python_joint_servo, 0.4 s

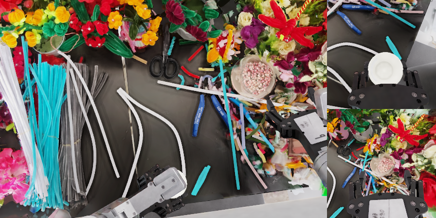R joints -58 13 0 -128 7 15 0, 265 -216 216, 82 13 -56, 15 -99 0, 70. L joints 32 27 32 -103 16 13 -25, 159 14 75, 31 -64 -70, -90 -43 0, 55. Camera 123 35 1035, 19 -3 -98, -14 -99 0
right.servo_j([-1.009, 0.232, 0.001, -2.241, 0.128, 0.257, -0.007])
right.gripper.move(0.070)
left.servo_j([0.565, 0.470, 0.565, -1.798, 0.287, 0.229, -0.429])
left.gripper.move(0.055)

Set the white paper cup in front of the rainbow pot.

right.servo_j([-0.933, 0.197, -0.065, -2.199, 0.105, 0.312, -0.043])
right.gripper.move(0.058)
left.servo_j([0.550, 0.426, 0.530, -1.788, 0.257, 0.270, -0.403])
left.gripper.move(0.053)
